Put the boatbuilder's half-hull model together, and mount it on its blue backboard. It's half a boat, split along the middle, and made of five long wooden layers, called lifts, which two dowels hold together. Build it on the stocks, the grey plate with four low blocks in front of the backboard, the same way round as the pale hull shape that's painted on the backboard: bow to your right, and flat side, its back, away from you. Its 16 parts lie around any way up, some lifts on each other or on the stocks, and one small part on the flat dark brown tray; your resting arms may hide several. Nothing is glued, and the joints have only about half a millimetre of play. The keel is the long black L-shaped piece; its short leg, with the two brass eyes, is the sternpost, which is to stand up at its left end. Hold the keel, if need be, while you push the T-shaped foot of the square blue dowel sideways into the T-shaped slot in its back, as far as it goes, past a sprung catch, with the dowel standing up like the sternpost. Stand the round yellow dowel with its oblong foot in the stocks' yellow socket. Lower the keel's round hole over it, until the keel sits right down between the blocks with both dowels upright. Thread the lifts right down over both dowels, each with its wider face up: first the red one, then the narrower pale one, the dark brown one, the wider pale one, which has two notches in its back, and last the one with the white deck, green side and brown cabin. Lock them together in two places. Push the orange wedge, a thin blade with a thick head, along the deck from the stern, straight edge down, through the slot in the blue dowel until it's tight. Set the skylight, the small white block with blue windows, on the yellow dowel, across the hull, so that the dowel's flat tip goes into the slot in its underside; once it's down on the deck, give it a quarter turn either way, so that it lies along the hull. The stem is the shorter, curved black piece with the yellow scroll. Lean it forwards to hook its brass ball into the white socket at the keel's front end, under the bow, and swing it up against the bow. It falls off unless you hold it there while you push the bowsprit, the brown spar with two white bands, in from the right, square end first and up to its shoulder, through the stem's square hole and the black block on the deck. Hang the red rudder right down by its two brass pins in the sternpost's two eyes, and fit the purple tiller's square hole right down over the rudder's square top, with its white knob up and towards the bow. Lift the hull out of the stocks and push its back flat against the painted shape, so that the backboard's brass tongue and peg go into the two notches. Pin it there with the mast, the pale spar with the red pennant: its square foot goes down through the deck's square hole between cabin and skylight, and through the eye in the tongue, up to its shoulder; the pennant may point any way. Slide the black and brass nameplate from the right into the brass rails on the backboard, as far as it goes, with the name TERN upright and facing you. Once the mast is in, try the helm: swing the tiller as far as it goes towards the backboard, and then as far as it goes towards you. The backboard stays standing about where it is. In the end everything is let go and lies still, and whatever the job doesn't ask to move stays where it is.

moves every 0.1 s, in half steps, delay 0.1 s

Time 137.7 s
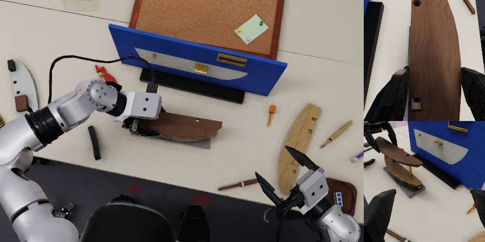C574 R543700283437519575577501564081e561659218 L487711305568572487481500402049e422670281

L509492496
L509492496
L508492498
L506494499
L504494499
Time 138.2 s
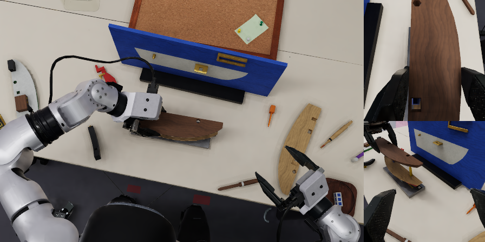C574 R543700283437519575577501564081e561659218 L488711305568572487481500402049e422670281

L502496502
L502496500
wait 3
L502498500
L502496500498502498490
L500500500
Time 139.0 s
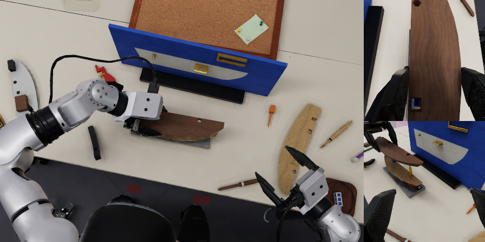C574 R543700283437519575577501564081e561659218 L488710305569571487480501402049e422670281

L500504502
L498506502
L498506502
L498506500
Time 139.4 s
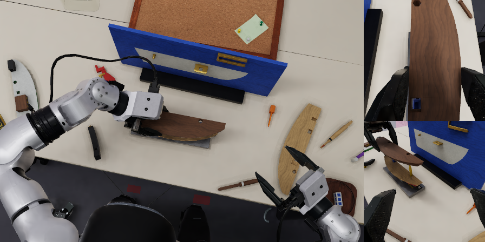C574 R543700283437519575577501564081e561659218 L489709305569570485479501402049e423670282

L496506501
L496506501
L497506503
L497506503
L498504500
hold
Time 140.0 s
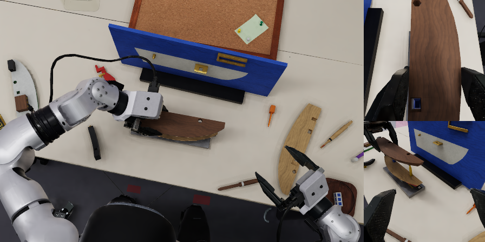C574 R543700283437519575577501564081e561659218 L489710305570570485479500402049e423670282

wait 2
L498502500
L498504500498498502490
L498506500
L498508500
L500508502
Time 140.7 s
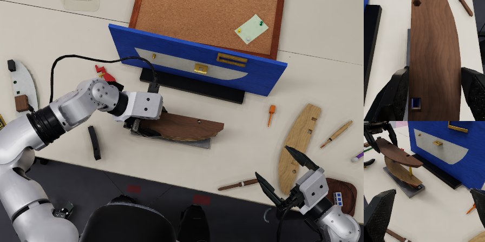C574 R543700283437519576577501564081e561659218 L488711305569571485480499402049e423671282

L500510502
L500512502
L500514500
L502510500
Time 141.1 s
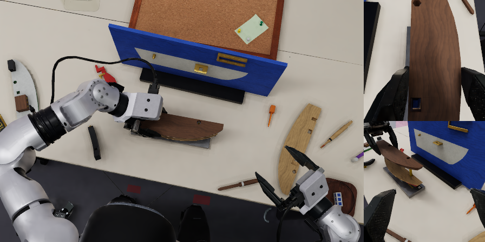C574 R543700283437519576577501564081e561659218 L488713305569571485480499402049e423672282

L502510500
L502512502
L500510502
L500512502
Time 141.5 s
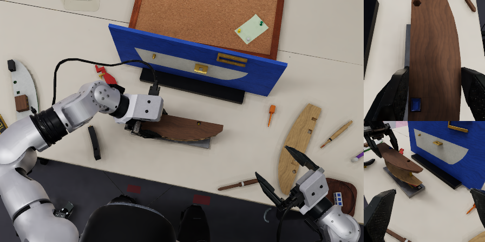C574 R543700283437519576577501564081e561659218 L488715305569571485480499402049e423673281

L500512500
L500514500
L502514500
L502516500
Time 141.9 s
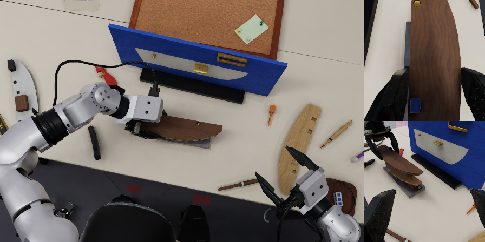C574 R543700283437519576577501564081e561659218 L488717305569571485480499402049e423674281

L500514500
L500514502
L500514502
L500516500
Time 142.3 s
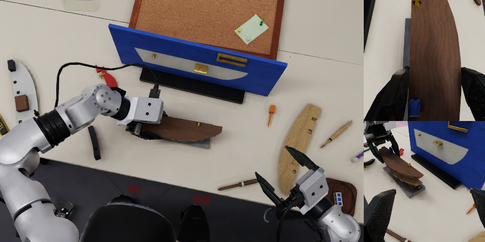C574 R543700283437519576577501564081e561659218 L488720305569571485480499402049e424675281

L500514500
L500516500
L500514500
L500514500
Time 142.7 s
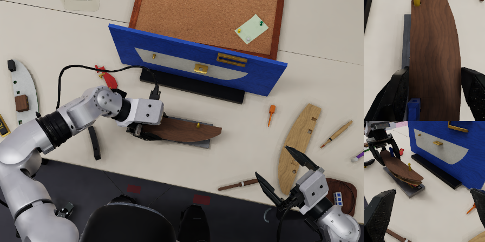C574 R543700283437519576577501564081e561659218 L488722305569571485480499402049e424677281

L500512500
L500512500
L500510500
L500508500
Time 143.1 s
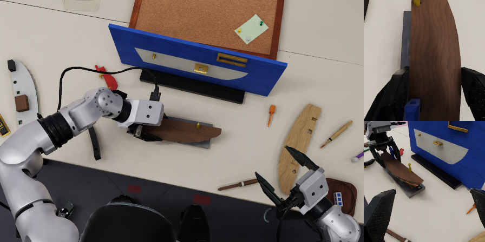C574 R543700283437519576577501564081e561659218 L488724305569571485480499402049e424678281

L500504500
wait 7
L500500500
hold
hold
hold
L500500500500500500514
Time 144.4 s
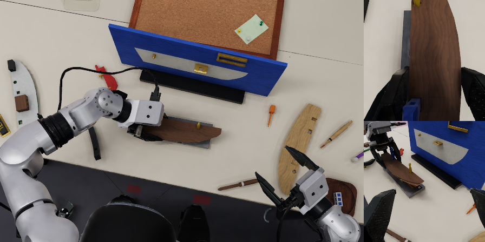C574 R543700283437519576577501564081e561659218 L488724305569571485480499402049e425678281

L500500500500500500513
L500500500500500500511
L500496502
L500496502
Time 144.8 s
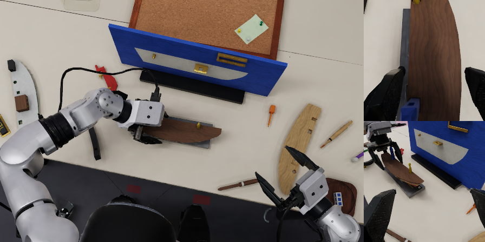C574 R543700283437519576577501564081e561659218 L488725305569571485480499402061e425678281

L500496502
L500496502
hold
L494492501
L488488503
L478476503
L472468504
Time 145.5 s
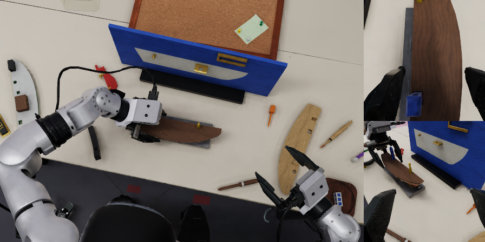C574 R543700283437519576577501564081e561659218 L486724306568572486481500402061e423677281

L472462504
L476464503
L488476501
L498486498
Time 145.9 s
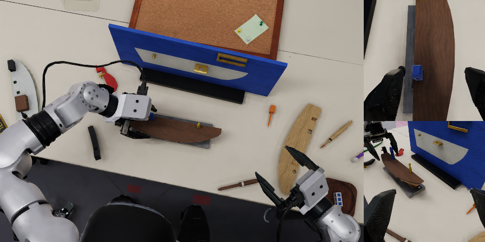C574 R543700283437519576577501564081e561659218 L481719307568572486481500402061e420674279

L503492497
L502494498
L502494500
L502494500
L502496498
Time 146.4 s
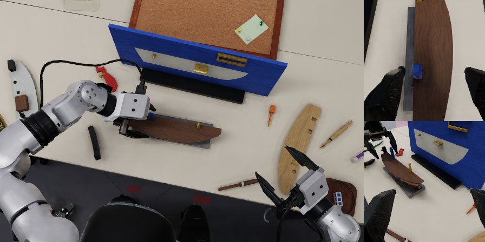C574 R543700283437519576577501564081e561659218 L481718307569571486480500402061e420674279

hold
hold
hold
hold
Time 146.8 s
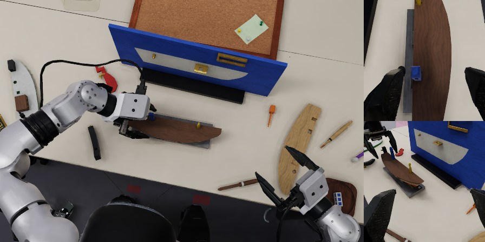C574 R543700283437519576577501564081e561659218 L481717307569571485480500402061e420673279

R508512509494508499492 L484494503501492494520
R516524517488516501492 L468486505499486486520
R522540526478526503495 L452476506499480476511
R527552529472530504500 L452468504502478469500
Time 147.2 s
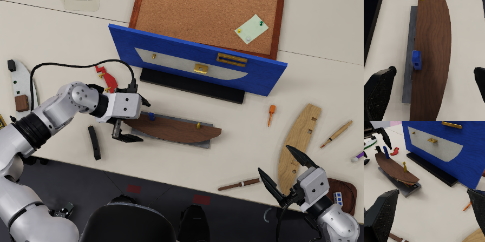C574 R545702285442522579581503559074e561660218 L477717307572568489486500401080e416673276

R536562535461540500500 L429454501504466460500
R543570538454548497500 L413440496508460451500
R544568532447554493500 L405432494511454448500
R542564524445556493500 L409426497515452446500
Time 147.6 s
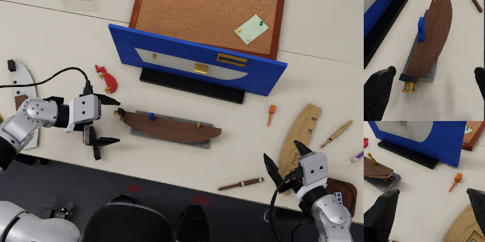C574 R551711292463539584593513535073e561662218 L461711306585552507509500400081e406669264

R542560514444556496500 L418430497517454453500
R538560506446556495500 L426436497518458459500
R541560499446558495500 L442454498512468471500
R542558497445558493500 L454472495508476478500
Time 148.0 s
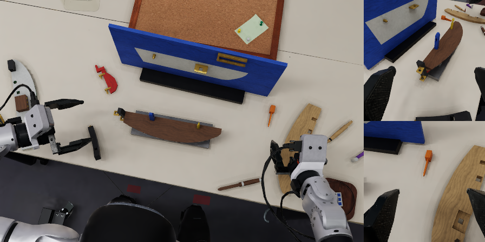C574 R558720297492564576599514498073e562666222 L447701305590528534535502406081e402661254

R541552491449550492500 L473488498504486489500
R536546486453544492500 L483500496499492496500
R528530488464532493500e491544543 L491508496
R519522492474522495500e489540533 L491512494
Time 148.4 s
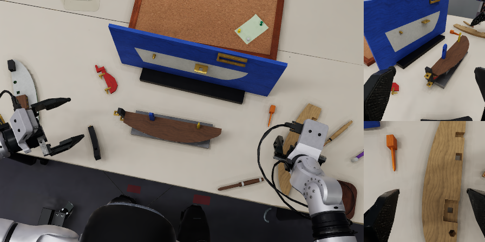C574 R564728297515582555594505467073e562674230 L443697305589519542542502409081e402659253

R512504497487512499500 L491512494
R511490504497504497500 L492512493
R504488507 L493508497
R498488511 L496506499
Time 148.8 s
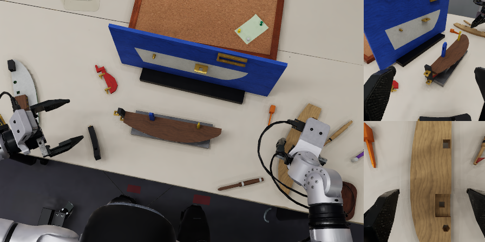C574 R566731295520587545591500459073e561679234 L443698305589520542543501410081e402659253

R498488511 L498504498
R498488511
R498490509
R497494507
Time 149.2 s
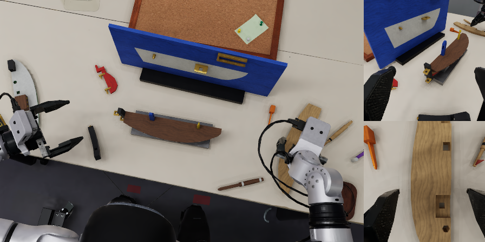C574 R566730296520587545591500459073e561679234 L443699304588520542543500410081e402659253

R498498502
hold
hold
hold
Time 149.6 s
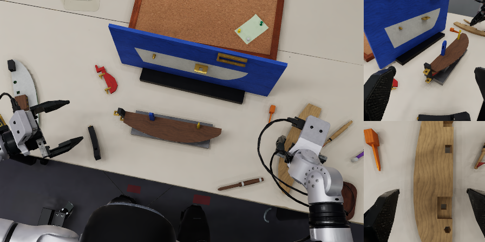C574 R566729296520586546592500460073e561679235 L443699304588520542543500410081e402659253

hold
R506512507500502500500
R511522514502504500500
R515528515
R514520509
R512516508e490524512
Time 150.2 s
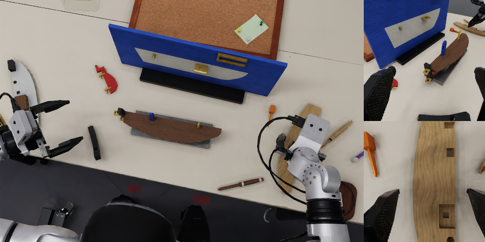C574 R567733298520586547591501458073e560681236 L443699304588520542543500410081e402659253

R508516509500502498500e488526511
R512514508
R515512505
R509512506
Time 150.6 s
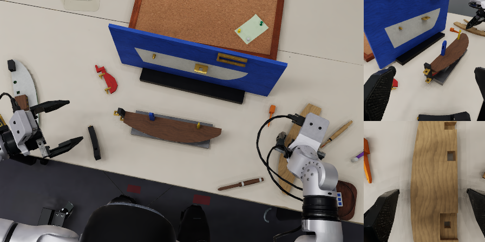C574 R568735300521586547591501458073e558684238 L443699304588520542543500410081e402659253

R506514507
R503514505
R503508503
R502504502
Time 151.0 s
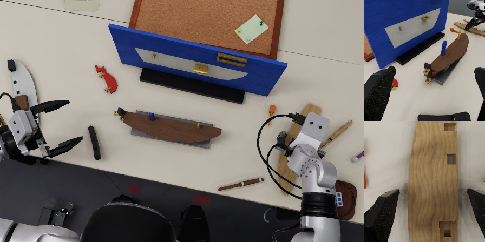C574 R569737301521586546590501457073e557685239 L443699304588520542543500410081e402659253

hold
hold
R500502502500500498460
R500500502500500498460
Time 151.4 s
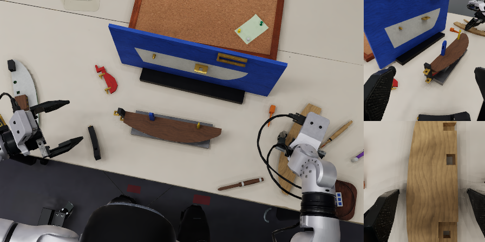C574 R569738301522586546590500457066e557685239 L443699304588520542543500410081e402659253

R500500500500500498460
R500500500500500500460
R500500500500500500460
R500500500500500500460
